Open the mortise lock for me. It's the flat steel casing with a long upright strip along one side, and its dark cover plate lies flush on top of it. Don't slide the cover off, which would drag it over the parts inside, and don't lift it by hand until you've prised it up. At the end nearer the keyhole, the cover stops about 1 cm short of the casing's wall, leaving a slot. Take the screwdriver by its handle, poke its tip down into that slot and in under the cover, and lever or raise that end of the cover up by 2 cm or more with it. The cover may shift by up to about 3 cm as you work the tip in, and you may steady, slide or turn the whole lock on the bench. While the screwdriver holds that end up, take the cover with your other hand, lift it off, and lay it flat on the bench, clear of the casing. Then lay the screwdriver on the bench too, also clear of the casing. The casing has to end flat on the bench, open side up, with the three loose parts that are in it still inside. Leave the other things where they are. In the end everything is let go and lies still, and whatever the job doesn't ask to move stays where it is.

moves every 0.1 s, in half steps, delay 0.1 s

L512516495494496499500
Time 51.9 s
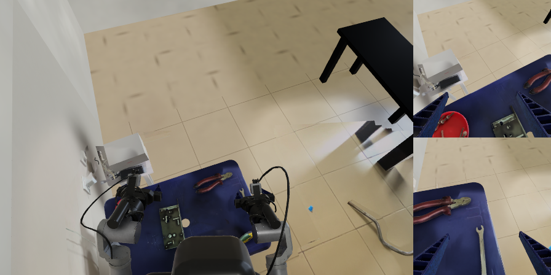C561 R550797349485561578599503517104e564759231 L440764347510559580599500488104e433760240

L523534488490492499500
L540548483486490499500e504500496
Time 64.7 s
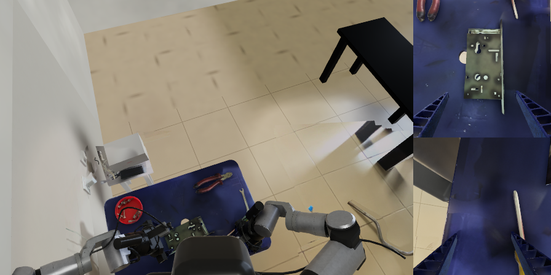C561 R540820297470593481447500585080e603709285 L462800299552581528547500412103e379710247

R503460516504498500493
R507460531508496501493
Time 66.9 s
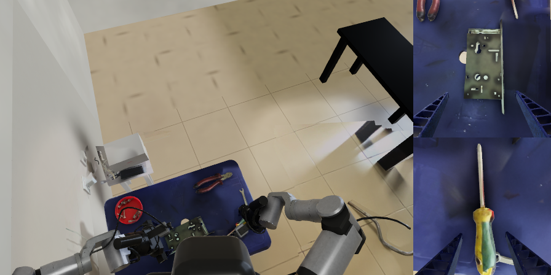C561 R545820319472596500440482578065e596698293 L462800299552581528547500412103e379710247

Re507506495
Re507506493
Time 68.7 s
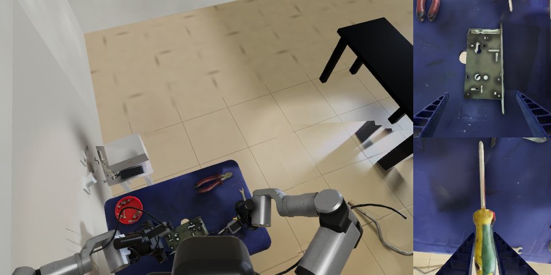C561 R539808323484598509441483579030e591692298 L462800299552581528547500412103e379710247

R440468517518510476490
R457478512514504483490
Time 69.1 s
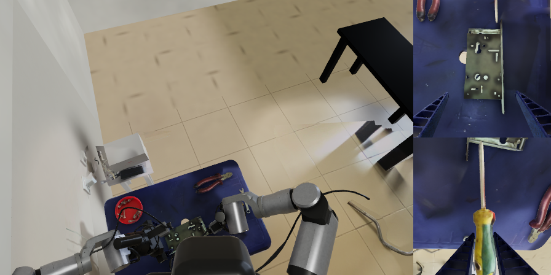C561 R529803326501598521443483580030e578696304 L462800299552581528547500412103e379710247

R465486507509506491490
R477488508507504491490
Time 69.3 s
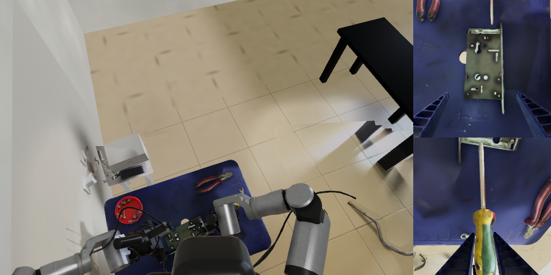C561 R526802326506597524444483581030e573699305 L462800299552581528547500412103e379710247

R481488510507502493490
R489492507505502494490
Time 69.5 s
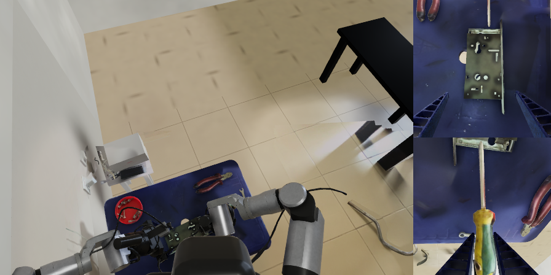C561 R524801327509596526444483581030e569700306 L462800299552581528547500412103e379710247

R492494505505502494490
R490492505505504494490e484514501
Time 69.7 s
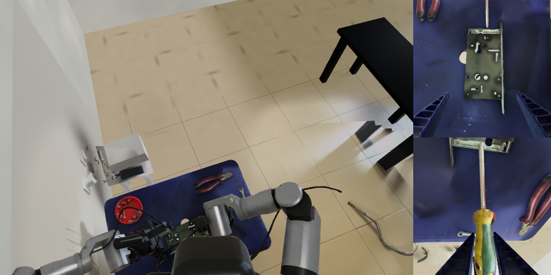C561 R523800327511596527444483581030e567700306 L462800299552581528547500412103e379710247

R488492505504502496490e482514500
R488494505504502496490
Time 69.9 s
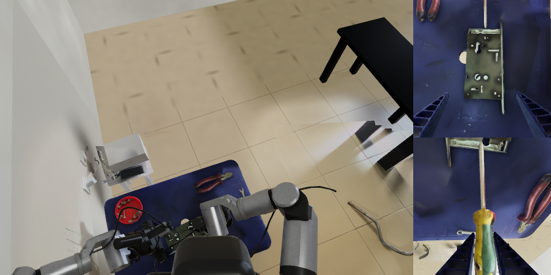C561 R521799328513595528445483582030e565701306 L462800299552581528547500412103e379710247

R490494505505502494490
R493496505
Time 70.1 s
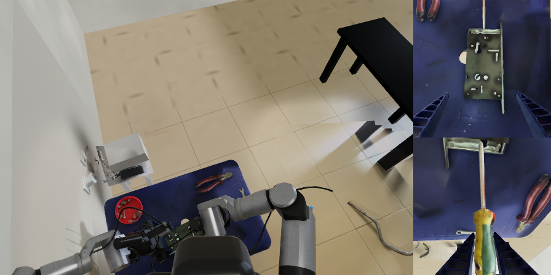C561 R520799328515594530445483582030e563702306 L462800299552581528547500412103e379710247

R500498504
R502498502
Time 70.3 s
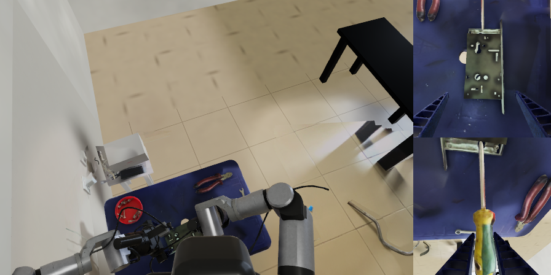C561 R520799328516594530445483582030e561702306 L462800299552581528547500412103e379710247

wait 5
R502502498503500492490
R503504494507500487490
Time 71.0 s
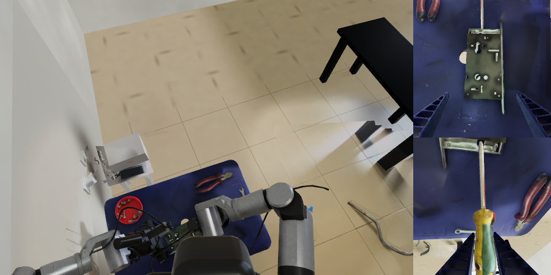C561 R520799328517594531445483582030e560702307 L462800299552581528547500412103e379710247

R499510494507498487490
R498512500505498490490
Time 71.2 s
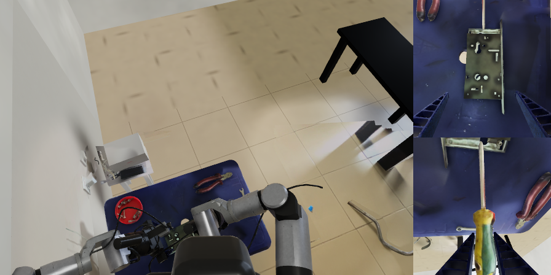C561 R520799327521592533444484581030e557703307 L462800299552581528547500412103e379710247

R496518502
R494522497500502502490e503528494
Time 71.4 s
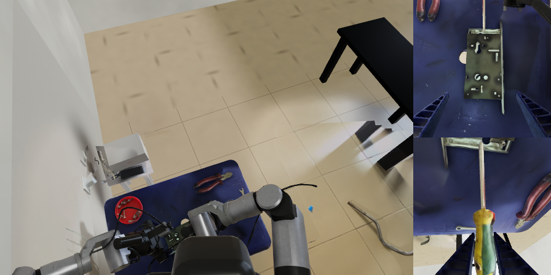C561 R519800327524591535443484581030e554705306 L462800299552581528547500412103e379710247

R494530495493502511490e529528493
R494536495488502519490
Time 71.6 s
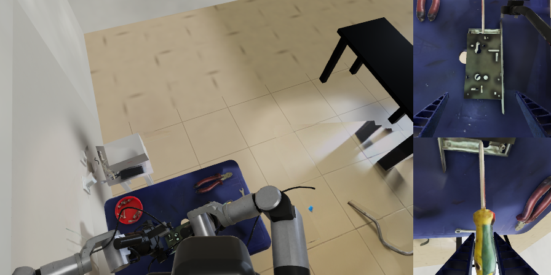C561 R519803327522592534443484581030e555707306 L462800299552581528547500412103e379710247

R500534502488502523490
R504530502488500525490
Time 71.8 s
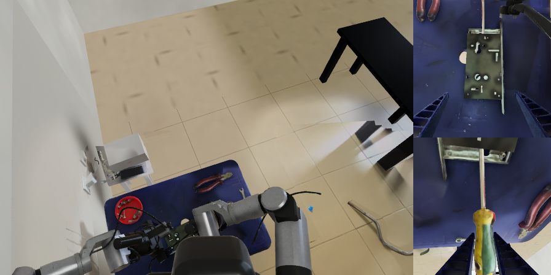C561 R518806327515594530445483582030e560709305 L462800299552581528547500412103e379710247

R504528500488500525490
R498526496488500523490
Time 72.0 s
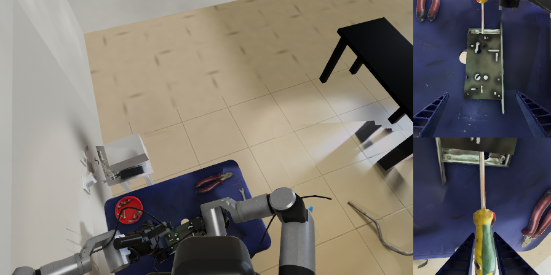C561 R519809328507596526446482582030e566709304 L462800299552581528547500412103e379710247

R495524493488500519490
R492522495490502519490
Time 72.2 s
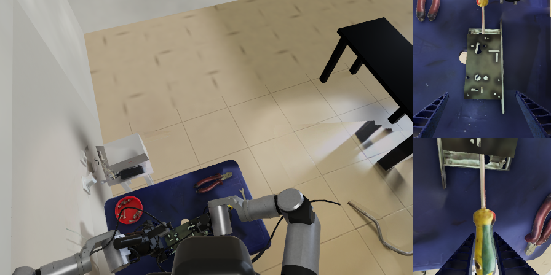C561 R518812327499598522447481583030e571710303 L462800299552581528547500412103e379710247

R490518497493502515490
R492514495493500511490
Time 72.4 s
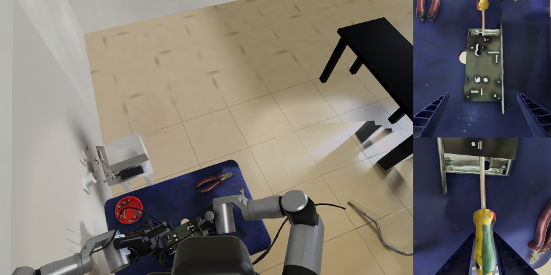C561 R517814327493598519449481584030e573710302 L462800299552581528547500412103e379710247

R492508497495500508490 L506508503
R498504500 L514518505500502496500
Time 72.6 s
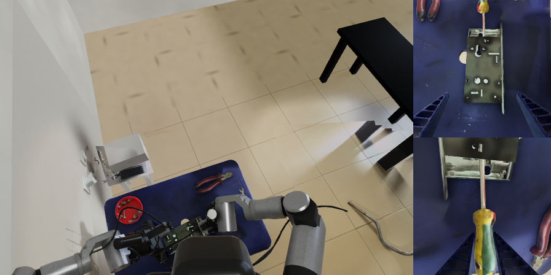C561 R517815326490598516449481584030e575711302 L462800299552581528547500412103e379711247

R498504500497500508490 L525534510503504492500
R500504502493500513490 L531546517505504490500
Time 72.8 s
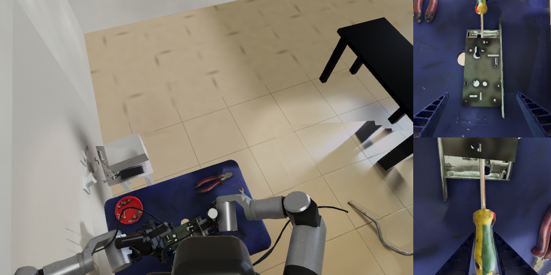C561 R516816326488598516450480584030e576711301 L464802300554580528546499411103e380713248

R504496502493502513490 L531546517505502492500
R502488504497502510490 L525540516503500494500
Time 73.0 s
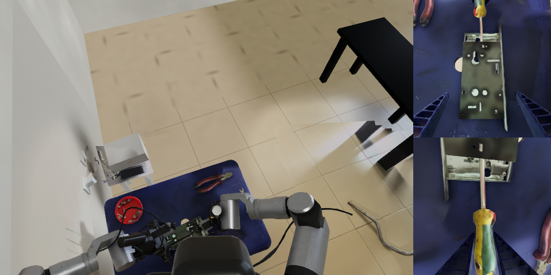C561 R517816326484598513451481585030e578711300 L468807301557577528545499411103e382718248

R498490500497500506490 L521530512502502496500
R494488497 L515524509
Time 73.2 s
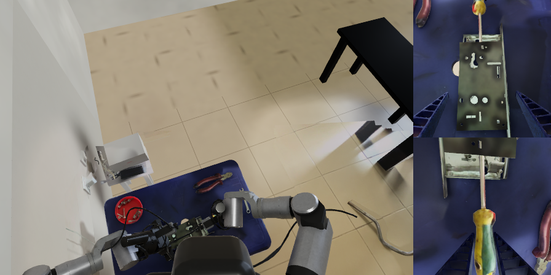C561 R517815326482598512452480585030e580710300 L470811302558576529545499411103e384722249

R494486499 L515518509
R496486502e508500497 L513514509
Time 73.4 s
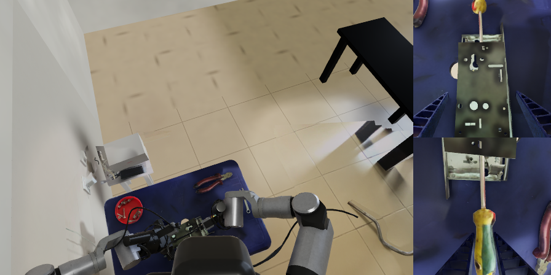C561 R517814326481598512452481585030e580710300 L472813303559576529544499410103e386725250

R498490500e508502495 L509512507
R498492500500500504490 L508510505
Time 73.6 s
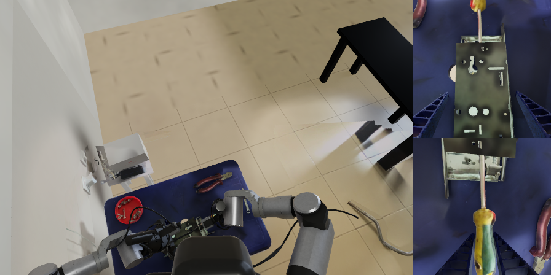C561 R517813326481597512452480585030e581709300 L473814304559576529545499410103e387726250

R498496500 L504506504
R496494500 L504506504
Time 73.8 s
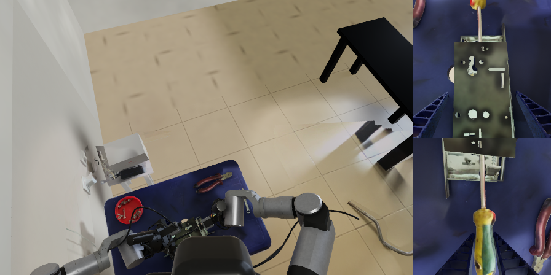C561 R517812326480597512452480585030e582709299 L474815304559576529544499410103e388727250

R494490497 L506506505
R496486500 L508506505
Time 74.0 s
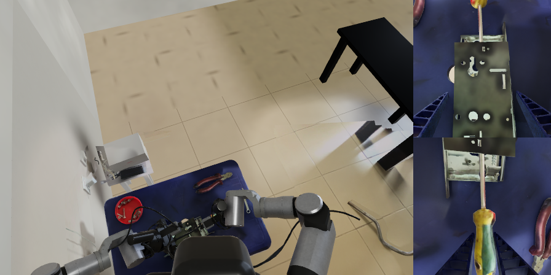C561 R516812326480597511452480585030e582709299 L474816304559576529545499410103e388728251

R498486502 L506506505
R498492502 L504504504
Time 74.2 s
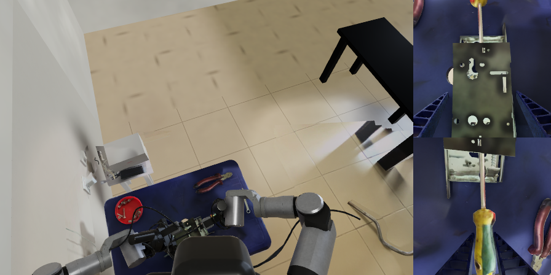C561 R516810326480597511452480585030e582708299 L475817305559576529545499410103e389729251

R498496502
hold
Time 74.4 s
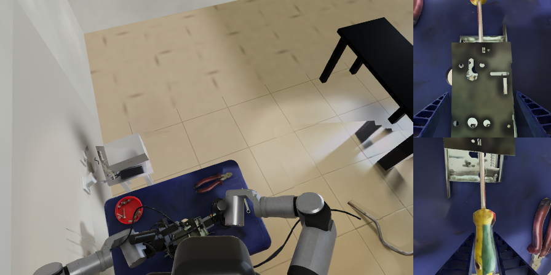C561 R516810326480597511452480585030e582708300 L475817305559576529545499410103e389729251

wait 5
L510498503
L519496508
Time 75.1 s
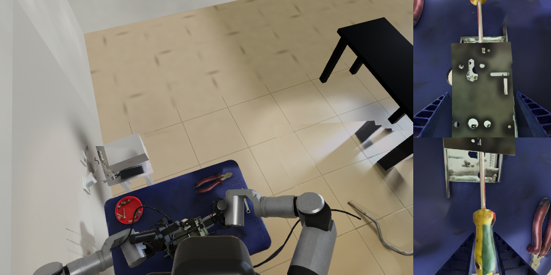C561 R516810326479597512452480585030e582708300 L475817305559576529544500410103e389730251

L515494509500498498460
L506496505502500498460
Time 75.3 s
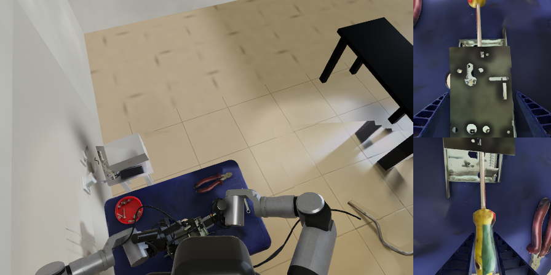C561 R516810326479597512452480585030e582708300 L477817306559576529544499410097e390731252

L500500500502500500460
L500500500500500500460
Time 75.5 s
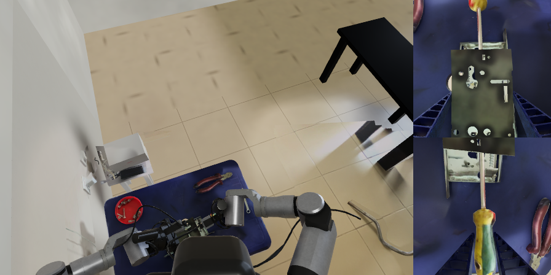C561 R516810326479597512452480585030e582708300 L477817306559575529544500410090e390731252

L500500498498500500460
L498484502
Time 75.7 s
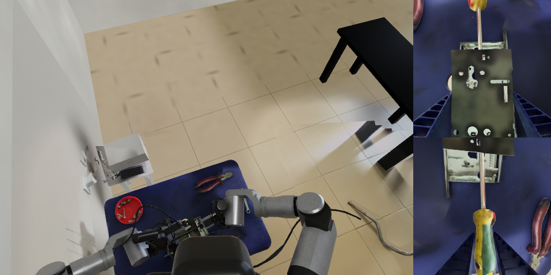C561 R516810326479597512452480585030e582708300 L478817306559575529544500410090e390731252

L496468504
L490460527500496502490
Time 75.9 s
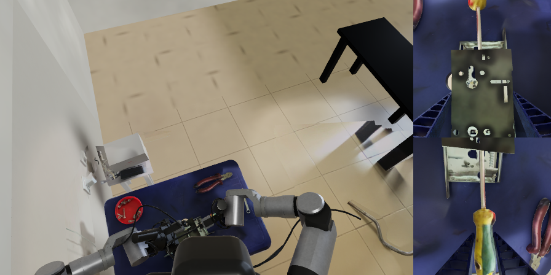C561 R516810326479597512452480585030e582708300 L477815306559576528544499410090e390730252

L482462547500494504490
R506500503 L472478564499492506490
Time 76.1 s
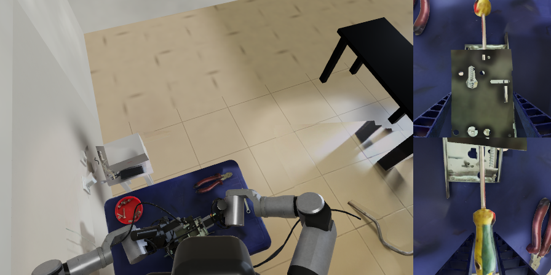C561 R516810326479597512452480585030e582708300 L476812309557577529546499411090e389728254

R512500505 L468496567497490506490
R515500507 L464508569497488508490
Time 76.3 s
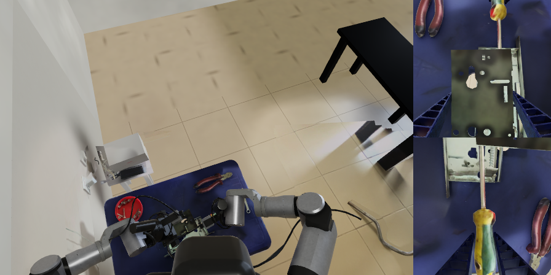C561 R517809326479597512452480585030e583708299 L473810315555578530549499413090e389726257

R510500505 L478506546498492504490
R515500507500504498490 L480506546498494504490
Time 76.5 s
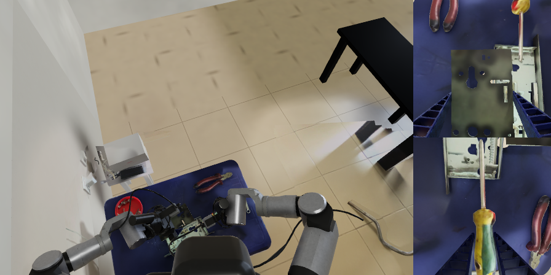C561 R518809327479597512452479585030e584707299 L469811321552580531552499415090e390725260

R523500512500506500490 L473512558497492506490
R529500515500508500490 L468512569497490508490
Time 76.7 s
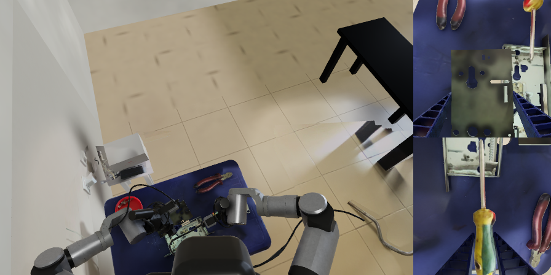C561 R519809328479597512453480586030e584707299 L467812325550581531554499416090e391725262

R519502510 L480508540498494504490
R506504503498514502490 L485524535498494502490e519518510
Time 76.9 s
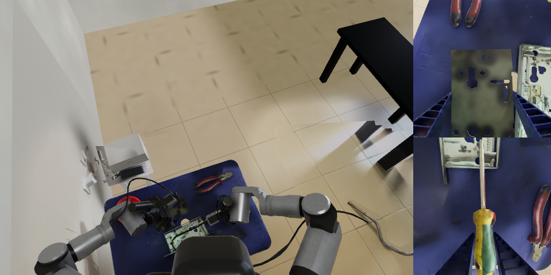C561 R521809329480597512454479587030e586706298 L464813330547582532556499417090e392725265

R502504502498522504490 L485542535498494502490e527528512
R504506502500522502490 L481542534498494504490
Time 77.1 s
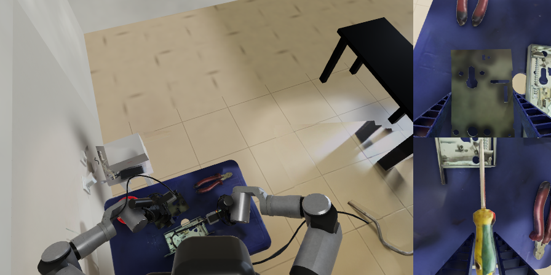C561 R522809329479597513460480590030e586707298 L463816335546583532557499418090e395727267

R504506502500526502490 L488530521
R498508498498532504490 L497522512
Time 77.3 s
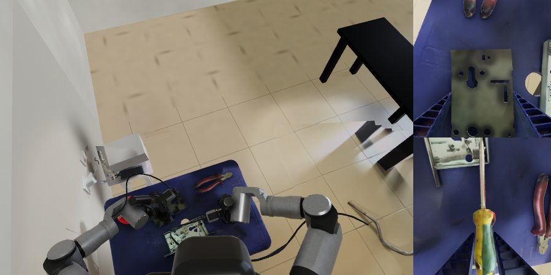C561 R522810330480597515469479593030e586708298 L461820337544584532559500419090e397729268

R496508498498536504490 L500514502
R496508498498536504490 L502504502
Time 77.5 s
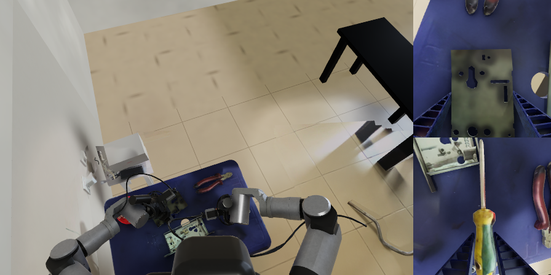C561 R522810330480597517481479596030e586709297 L460823338544584532559500419090e398730268

R498508498500536504490 L504498502
R498510500499536506490e501530488
